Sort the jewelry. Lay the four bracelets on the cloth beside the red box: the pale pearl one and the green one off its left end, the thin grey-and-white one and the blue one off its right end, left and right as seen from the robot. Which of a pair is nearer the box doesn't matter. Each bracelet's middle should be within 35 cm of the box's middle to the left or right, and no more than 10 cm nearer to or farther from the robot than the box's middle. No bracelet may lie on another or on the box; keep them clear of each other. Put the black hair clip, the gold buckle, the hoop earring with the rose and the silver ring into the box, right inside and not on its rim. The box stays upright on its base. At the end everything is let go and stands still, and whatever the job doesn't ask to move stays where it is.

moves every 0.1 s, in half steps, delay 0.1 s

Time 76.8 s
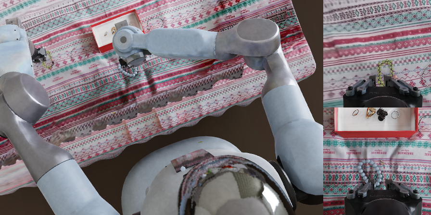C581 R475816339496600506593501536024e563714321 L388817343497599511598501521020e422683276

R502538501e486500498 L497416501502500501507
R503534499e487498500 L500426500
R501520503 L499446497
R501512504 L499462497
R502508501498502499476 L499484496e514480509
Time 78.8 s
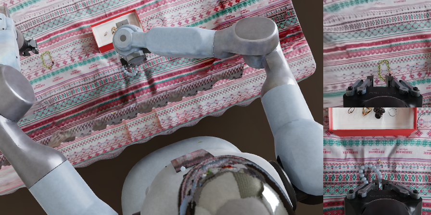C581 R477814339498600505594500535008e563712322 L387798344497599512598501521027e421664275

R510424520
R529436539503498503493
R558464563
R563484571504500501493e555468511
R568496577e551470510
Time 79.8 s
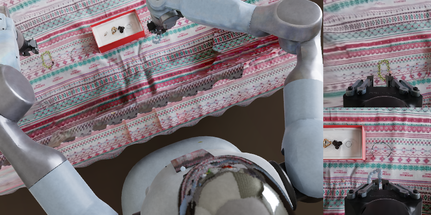C581 R501801366496600507593501536008e581697328 L387798344497599512598501521027e421664275

R555496598
R560492606505502497493
R562500602508502496493
R566510595508502494493
R557532558506500496493
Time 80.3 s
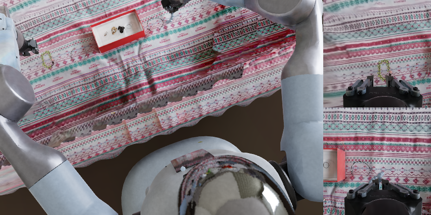C581 R512803386493599508593504535008e571676331 L387798344497599512598501521027e421664275

R550536541506498494493e492524499
R542546520e515542500
R532548510
R533544515
R536544514e507538498
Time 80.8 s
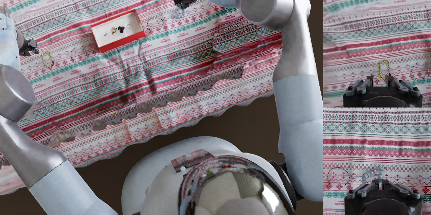C581 R522813394495599510593501536008e564679331 L387798344497599512598501521027e421664275

R529536509e507534498
R524528510
R512516508
R505510504e504512499
R497504501500500500516e508508501
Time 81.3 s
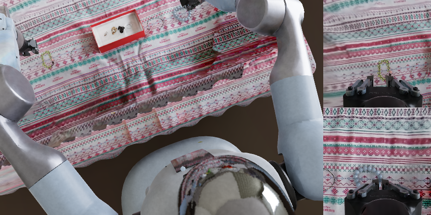C581 R528820396495599510593501536008e563685330 L387798344497599512598501521027e421664275

R498504499500500500516
R500504500500500500514e508504501
R499500502502500501505e513504500
Re515504500
R497500497
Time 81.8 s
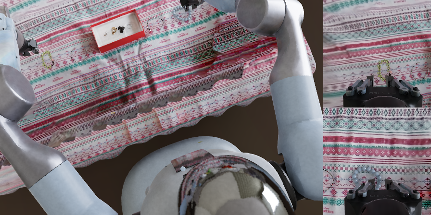C581 R528821396495599510593501536023e563686330 L387798344497599512598501521027e421664275

hold
hold
hold
hold
hold
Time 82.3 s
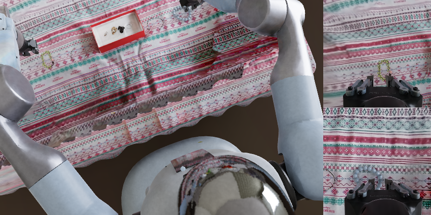C581 R527821396495599510593501536023e564685330 L387798344497599512598501521027e421664275

hold
hold
R500480500
R500462500
R496430505
R495414503
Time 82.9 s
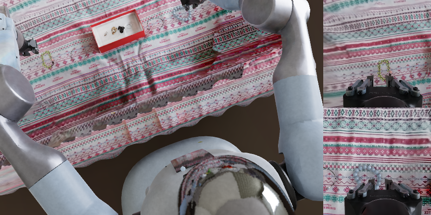C581 R528816395495599510593501536023e566681331 L387798344497599512598501521027e421664275

R497414501500500500506
R503424499500498500506
R503446499500498500506
R501460498e477456493
R501482496e478476495
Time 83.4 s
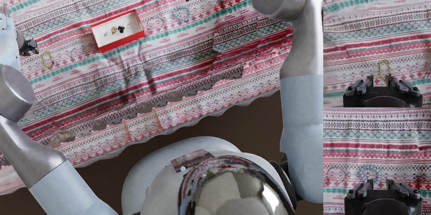C581 R527799396494599510594502535029e566665330 L387798344497599512598501521027e421664275

R503492503
hold
hold
hold
hold
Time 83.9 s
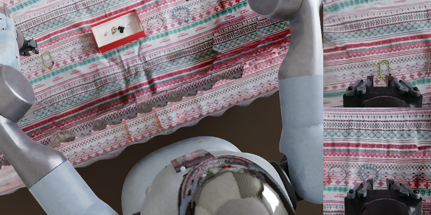C581 R528797396495599510593501536030e564662330 L387798344497599512598501521027e421664275

hold
hold
hold
hold
hold
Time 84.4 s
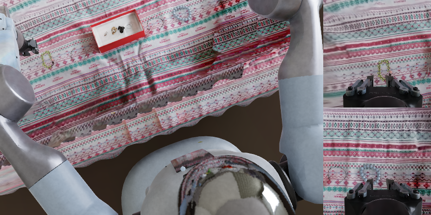C581 R528797396495599510593501536030e564662330 L387798344497599512598501521027e421664275

hold
hold
hold
hold
hold
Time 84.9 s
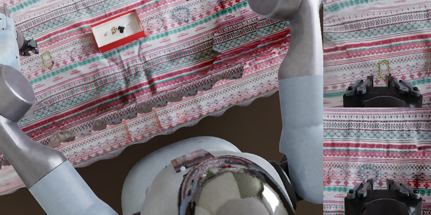C581 R528797396495599510593501536030e564662330 L387798344497599512598501521027e421664275

done
